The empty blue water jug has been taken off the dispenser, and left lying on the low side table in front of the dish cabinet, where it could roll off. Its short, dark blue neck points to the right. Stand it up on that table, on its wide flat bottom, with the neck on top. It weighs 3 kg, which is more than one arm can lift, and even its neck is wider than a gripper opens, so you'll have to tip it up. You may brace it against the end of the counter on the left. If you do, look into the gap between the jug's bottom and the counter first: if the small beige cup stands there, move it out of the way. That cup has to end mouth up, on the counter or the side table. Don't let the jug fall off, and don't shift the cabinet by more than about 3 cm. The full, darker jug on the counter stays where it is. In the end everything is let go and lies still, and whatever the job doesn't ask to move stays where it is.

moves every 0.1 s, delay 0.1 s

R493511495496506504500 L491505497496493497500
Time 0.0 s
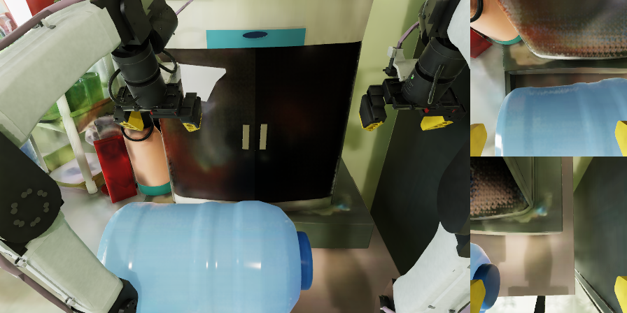C532 R574565379503589546600499496094 L463565384504588547600501491094

R487522490493512508500 L482510493493487494500
R481531485489517512500 L476515489489482491500
R479531482489520513500 L473518485487479489500
R480529482489522513500 L475518483487479488500
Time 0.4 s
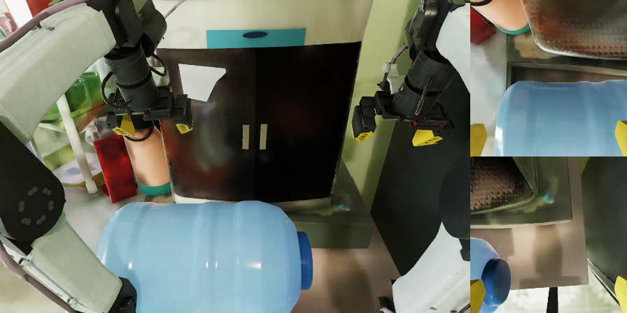C532 R570573377499592538599506486094 L458567384502591542600496503094

R480530482489523513500 L477517482487479487500
R480531482489524513500 L478517481487479487500
R480531483489524513500 L479516480487479487500
R480531484489524514500 L480518480487479487500
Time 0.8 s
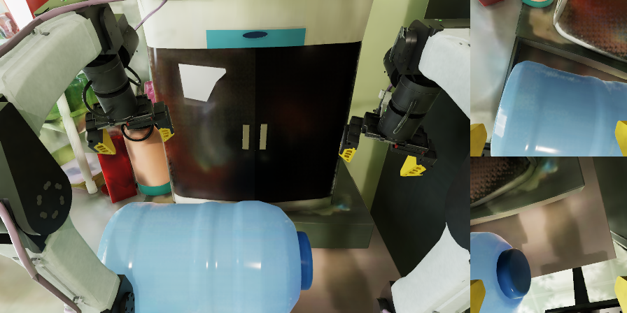C532 R564584371495597526592514465094 L448573381504595532595487527094

R480530486490523514500 L482519480487479487500
R478531486490523515500 L482520481487479487500
R477531487490522515500 L483519481486479487500
R477531487490522515500 L483520482486478486500
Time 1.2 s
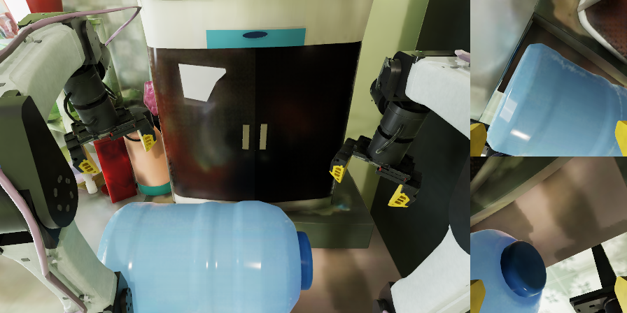C532 R559595367488598515580518443094 L440578376508597522585482550094

R477531488489522516500 L484522482485478486500
R478532489489522516500 L486524482485479486500
R478532489489522516500 L487524482486479486500
R479533490489522516500 L488524482486479486500
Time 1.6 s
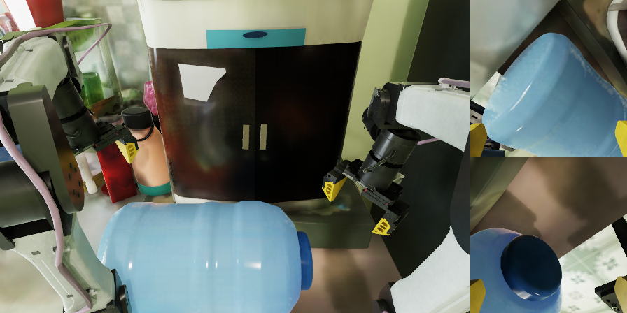C532 R554607363478597508563520425094 L433585372515598513568480570094

R479534491488522516500 L489524482486478486500
R480535493488522516500 L490524483486478486500
R481535494487522516500 L492525483486478486500
R483535494487523516500 L494525484487478486500
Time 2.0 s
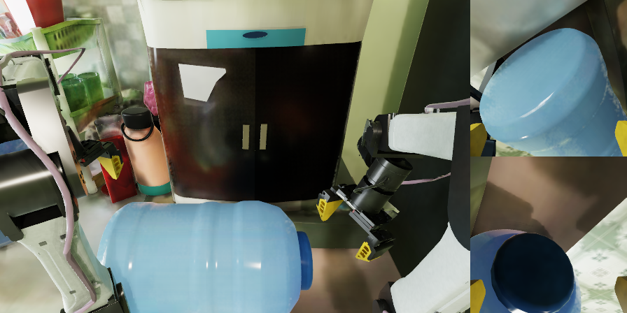C532 R549619359466594502544517412094 L427593368524597506549483586094

R484535495488523516500 L495526485487478486500
R488523497492517512500 L499517490491484490500
R488520499492515512500 L501516491491485491500
R489517501493514511500 L503515491492485491500
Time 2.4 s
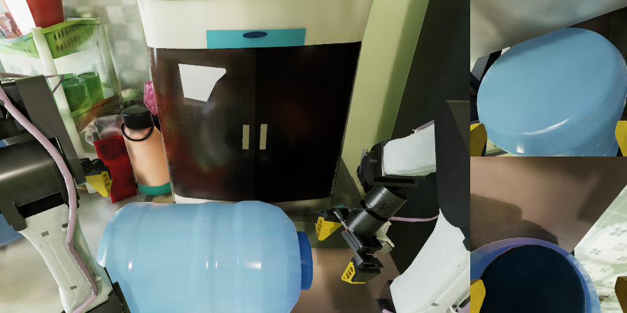C532 R545630357455589499524511403094 L424601364533594501530489595094

R489521497491514511500 L502517489491484490500
R491514495493510509500 L503512491492488492500
R492511497494509508500 L504509494494490493500
R493509498495508508500 L506508494494491493500
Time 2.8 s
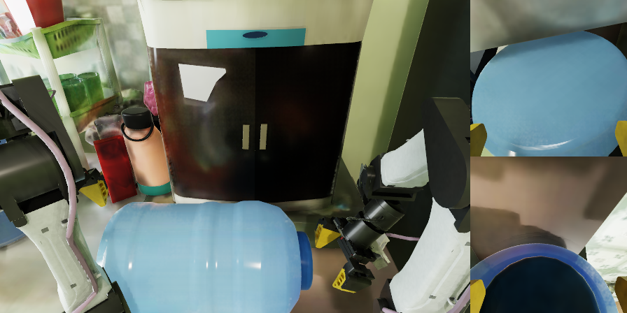C532 R543636358449586500512507401094 L423605362538592500518493598094

R493510495494507508500 L506509492494491493500
R494509493493507507500 L506508492493491493500
R494508494494506507500 L506507493494492493500
R494508493494506507500 L506506493494492493500
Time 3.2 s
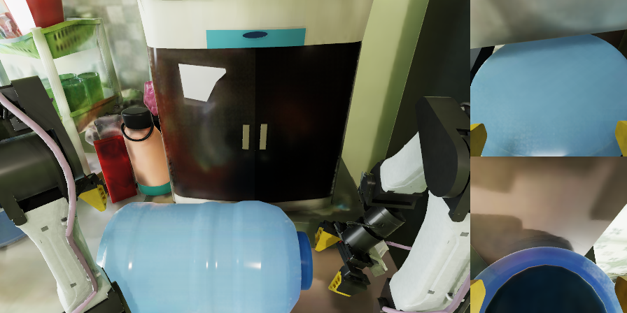C532 R543639358445584502505505400094 L423608362540591500512495599094

R493508492493506507500 L507506492494492493500
R493506492493505506500 L507505492494493493500
R494503493494503505500 L507503493495494494500
R495500493495502504500 L506501494496495495500
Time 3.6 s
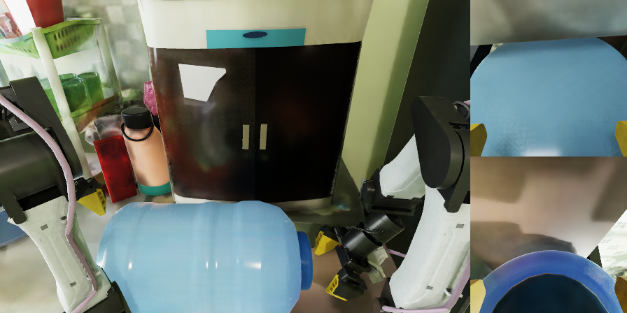C532 R542642358443582502500503400094 L423610361543590500507497600094

R495499492495502504500 L506500495496496495500
R495499492495502504500 L506499495496497495500
R495499491495501504500 L507499494496497495500
R495499491495501504500 L507499494496497495500
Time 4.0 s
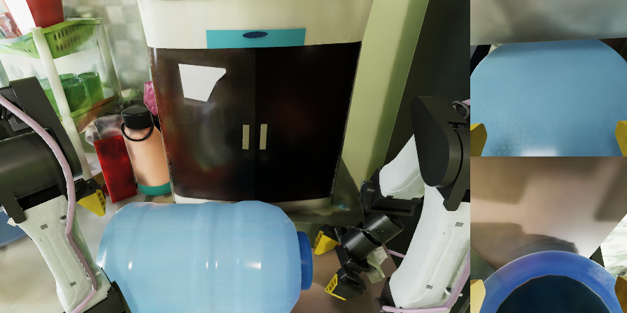C532 R542642359443582503499503400094 L423611361543590500506497600094

R495499490495501504500 L507499494496497495500
R495499490495501504500 L507498494496497495500
R496499490495501504500 L507499494496497495500
R496499490495501503500 L506499494496498495500
R495499490495501503500 L506499494496498496500
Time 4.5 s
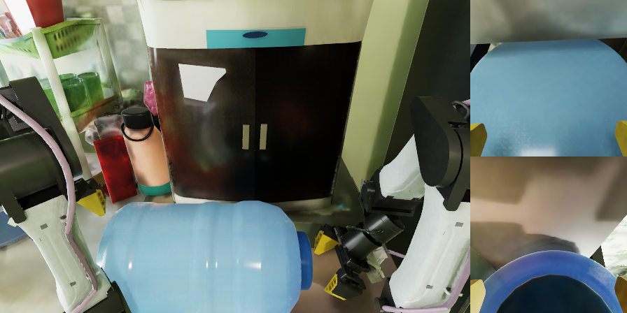C532 R542642359442582503499503400094 L423611361543590500505497600094

R495499490495500503500 L506498493496498496500
R495499490495500503500 L506498493497498496500
R496499490495501503500 L506498494497498496500
R496499491495501503500 L506498494497499496500
R496499490495500503500 L506498494497499496500
R495499490495500503500 L506498494497499496500
R495499490495500503500 L506498494497499496500
R495499490495500503500 L506498494497499496500
R496499490495500503500 L506498494497499496500
R496499490495501503500 L506498494497499496500
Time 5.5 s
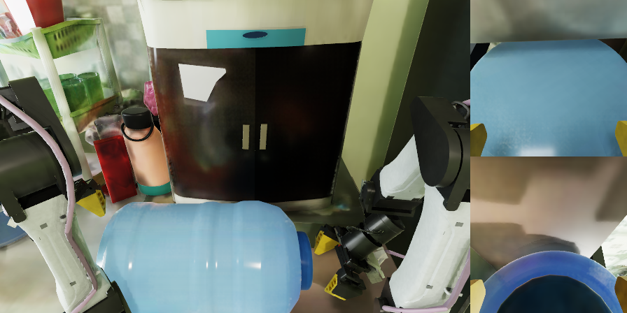C532 R542643359442582503499503400094 L423611361544590500504498600094

R496499490495500503500 L505498495497499497500
R495499491495500503500 L504499496498500498500
R495499491495500503500 L503499497
R496498491495500503500 L502500498
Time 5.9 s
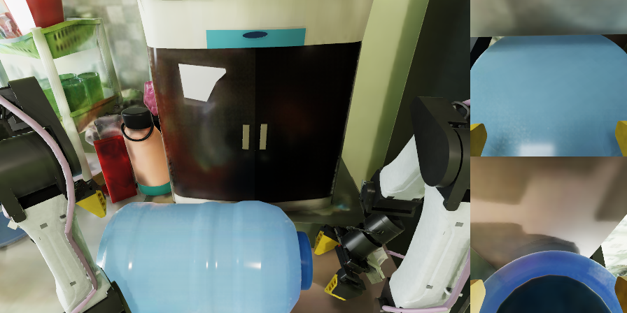C532 R542643359442582503499503400094 L424610360546589499503499600094

R496499491495501503500 L502499498
R488506494495499510500 L505501498499500498500
R480514498496498517500 L508502498499499497500
R474516498496498522500 L511504498499499496500
R471510501500499525500 L512503500499499497500
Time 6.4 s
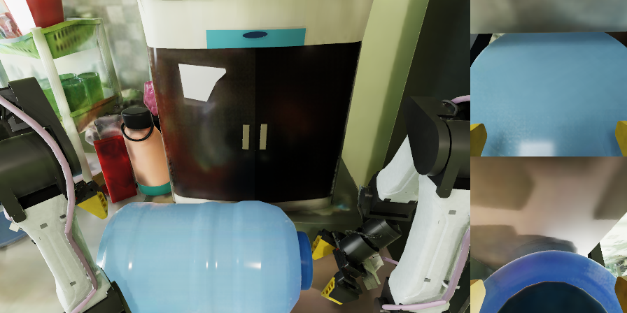C532 R539646358436577499498497400094 L425611359548588498503500600094

R471502503503500524500 L512503501500499497500
R471499503504500523500 L511503502
R473496501503499518500 L511503503502499498500
R476494501503499515500 L510503504502499498500
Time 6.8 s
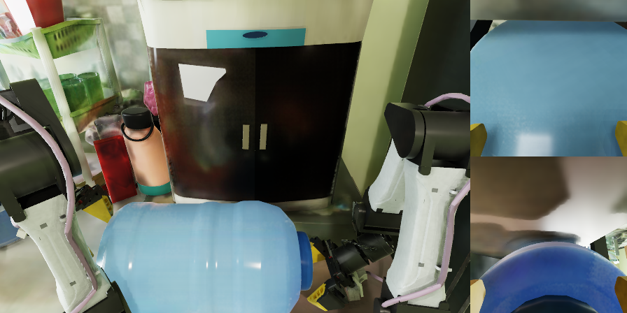C532 R532650358422562499499497400094 L429613358552585497501503600094

R480485502502500515500 L509500504
R483479502500502517500 L508498503502500499500
R484472501498503519500 L507496502502500498500
R482464502498504522500 L508495500501500497500
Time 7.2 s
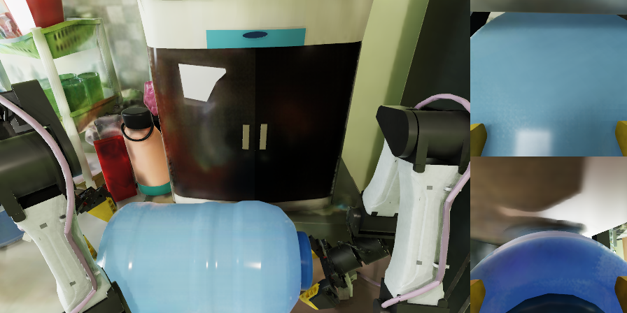C532 R529649359417556501500501400094 L431614358554584497501503600094

R481449503498505525500 L511493498500499494500
R480435504497505528500 L514490496498499491500
R480437503496505528500 L515490495498499491500
R481427502496505529500 L520488494496498487500
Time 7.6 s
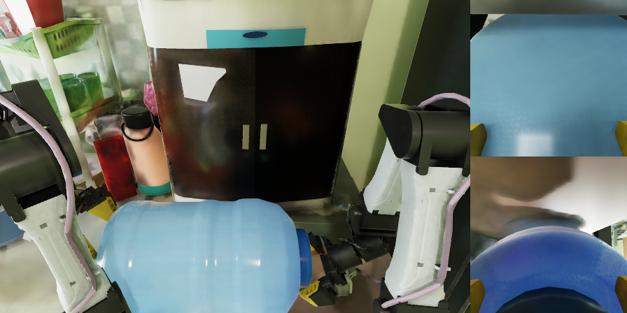C532 R528646360417555502500504400095 L430614359554584498502501600094

R482418503496506530500 L525486492494498483500
R482422503495506530500 L525486492493497483500
R482424503496506530500 L529484491492497482500
R484420504495507530500 L532484491492497481500
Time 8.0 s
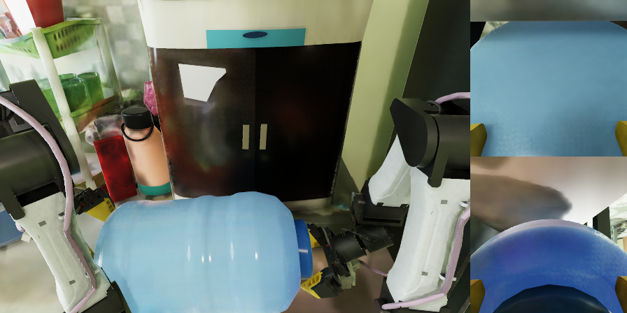C532 R529639360417555502500504400095 L429615359554584498502501600094

R484425504496507529500 L532483491492497482500
R485416504496507529500 L535484491492497481500
R484425505496507529500 L535482490492496481500
R484425505496507528500 L536483490491496481500
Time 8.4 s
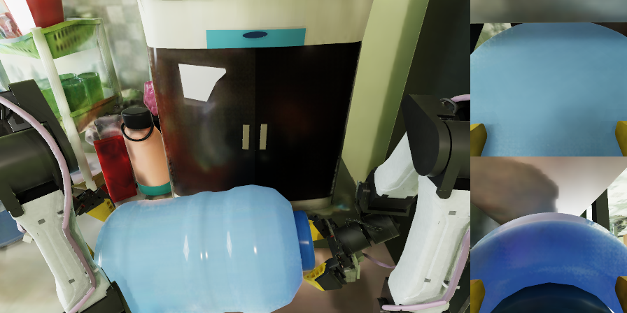C532 R530632359416555502499503400095 L429616359555583498503500600094

R487419505496508527500 L540485491490497480500
R486423505496508527500 L540484491490497480500
R489416504497509526500 L543486491490497479500
R486426504497508526500 L541483489491497480500
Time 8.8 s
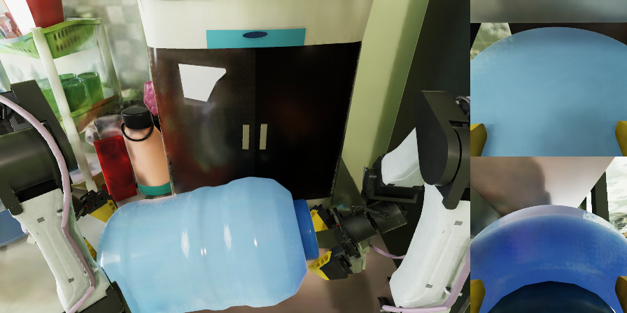C532 R532624360416554502499501400095 L430617360556583498502501600094

R485428504497508526500 L541482489491497480500
R487422503497508524500 L545485490491497479500
R486427503497508524500 L544484490491498480500
R489418502498508522500 L548487491491498479500
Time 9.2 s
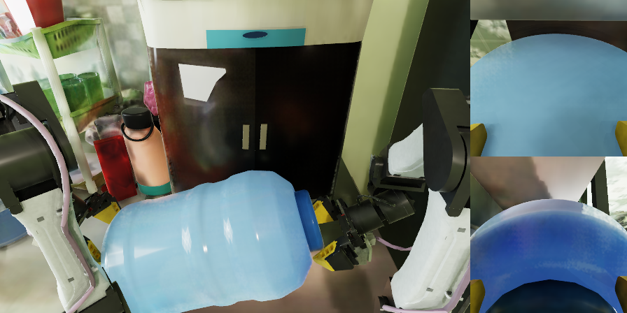C532 R534618360416555503497501400095 L432619361557582497502502600094

R485427501498508522500 L545483491491498479500
R487422500499508518500 L550486491491498479500
R483429500499508520500 L546483491492498479500
R486424499499507517500 L551487491492498479500
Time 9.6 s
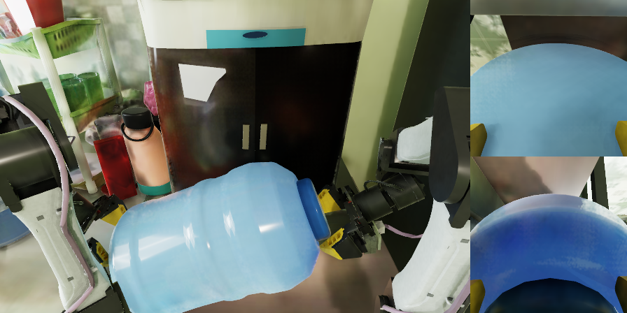C532 R537611360419558504496501400095 L435622362557582496502503600094

R486422499499507514500 L556489491492498479500
R484428499499507516500 L553486491492498478500
R484427497500507513500 L555487491492498478500
R482429495499506512500 L558488491493499478500
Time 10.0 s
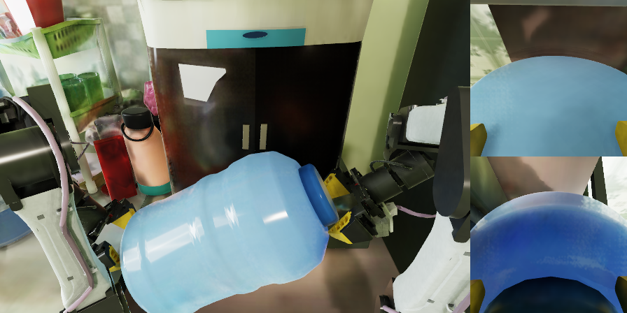C532 R540603361424565506495503400095 L439626363557582495503504600094

R483429496499505510500 L561490491493499477500
R481435494500505512500 L558486490493499477500
R478442492500504513500 L554484489494499477500
R475448491499504514500 L552483489495499477500
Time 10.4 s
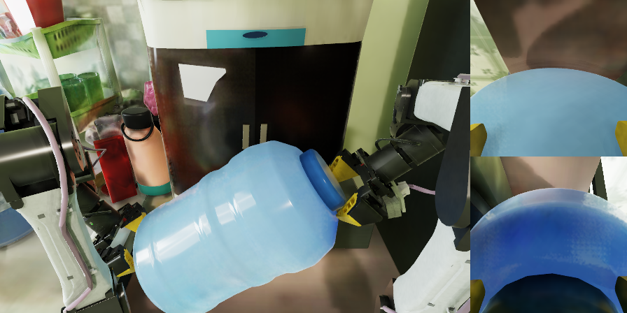C532 R543594363431572508493505400095 L445630364558582495502505600094

R474449492500504515500 L551483488495499477500
R474451491501503515500 L550482488494499477500
R473456491501503517500 L547480487494499477500
R472457491501502517500 L546479486494499477500
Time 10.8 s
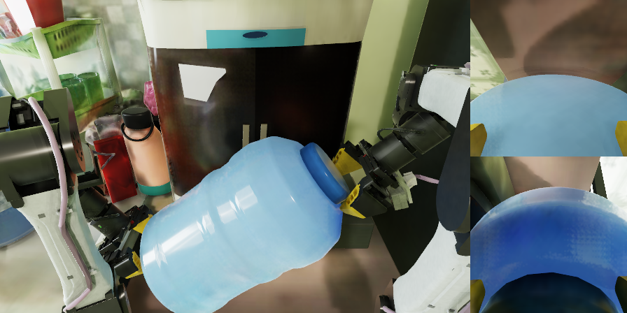C532 R544590363435576509491505401095 L448633365558582496503503600095

R471457492502502517500 L546479485493499477500
R472456492502502516500 L548481485493499477500
R472457492503502516500 L548481485493500477500
R471459492503502517500 L546479484493500477500
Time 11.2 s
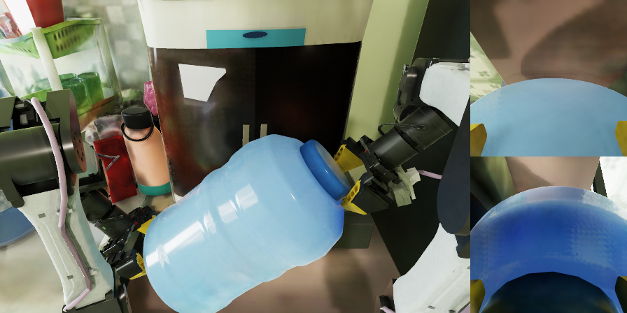C532 R545588363437577510489505401095 L450634366558582497503501600095

R471462492503501518500 L544477483492499477500
R471464493503500519500 L542476482492499477500
R471464494503500519500 L542475482491499477500
R471464494503500519500 L542475482491499477500
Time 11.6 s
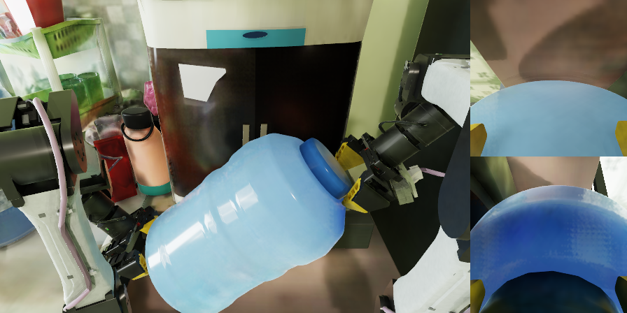C532 R545587362438578511488505401095 L451635366558582498503500600095

R471464494503500519500 L542475482491499477500
R471465493503500519500 L542475482491499477500
R471465494503500519500 L542475482491499477500
R473469495502499518500 L532482487494500484500
R476473496501499516500 L521490492496501490500
R477476498501498516500 L508494497500504494500
R478479499500497515500 L495498502504506498500
R478479499500497515500 L494498502504506498500
R478479498500498514500 L484490502505508500500
R479481497500497513500 L473481505507508502500
R480482497500497512500 L463475507510510504500
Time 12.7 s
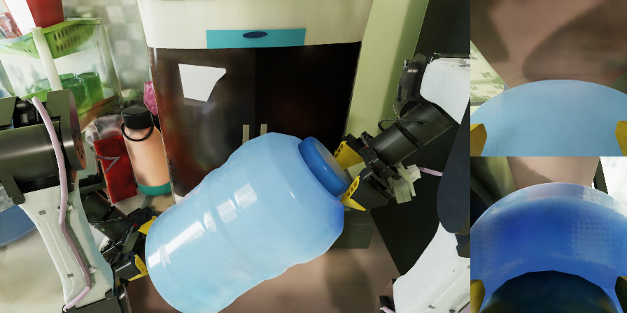C532 R544586363437577510488504401095 L448634366559581498507498600095

R481482497500497511500 L471481503507509504500
R480483496500497511500 L486475497507512504500
R479483496500497511500 L498466494507513504500
R479483496500497511500 L500460497509512505500
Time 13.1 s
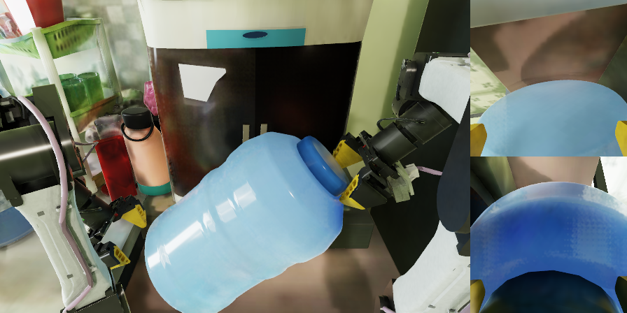C532 R544586363436576510489504401095 L440627369557582501513490599095

R478482496500497511500 L509456499511511506500
R478482496500497511500 L518458498510510506500
R477482496499497511500 L525461496509510505500
R477482496499497511500 L527461497508508503500
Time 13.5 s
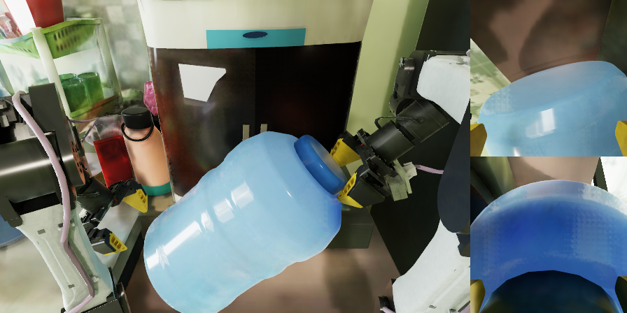C532 R542585364436576510490504401095 L443616368553585505523480595095

R477482496499497511500 L527461499507505502500
R478483496499498511500 L527462500506503500500
R479484496499498510500 L529461501505501500500
R479484496499498510500 L530460501503499499500
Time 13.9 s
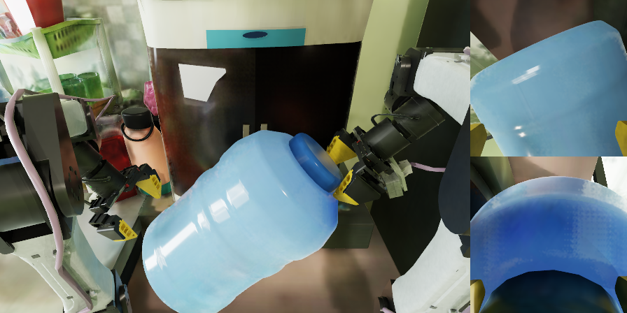C532 R540584364435575509490504401095 L451605367551586506531475592095

R479484496499498510500 L530460501503498499500
R479484496499497509500 L530460500502496499500
R479485496499497509500 L530460499502496499500
R480485496499498509500 L529461500502496499500
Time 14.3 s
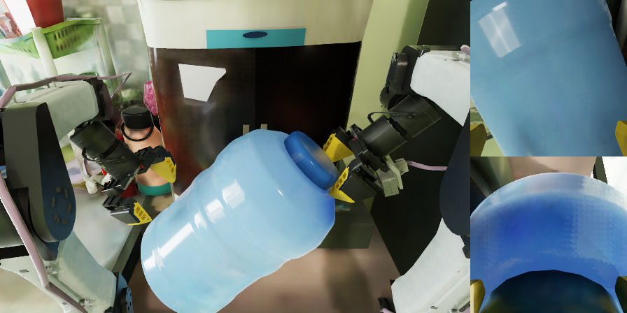C532 R538582364434574509491503400095 L461595367551586506533474591095

R480486496499498509500 L530461500502495499500
R480486496499498508500 L530461500502495499500
R481486496499498507500 L528463500502495499500
R481486497500498507500 L526466501503494501500
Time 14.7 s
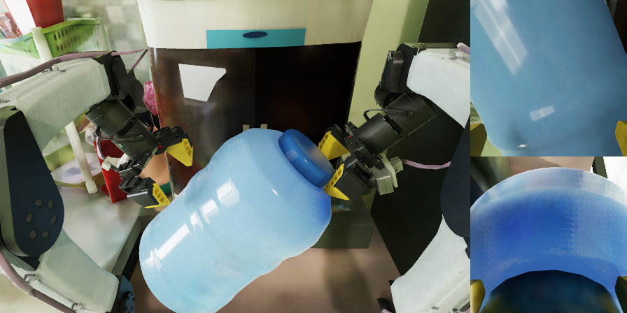C532 R536581364432573508491503400095 L471584367552585506532473591095

R481487497500498506500 L526470501504494502500
R475485498500498505500 L513480502505494503500
R469483498500498504500 L499488505507493503500
R464482499500498503500 L482495507507492502500
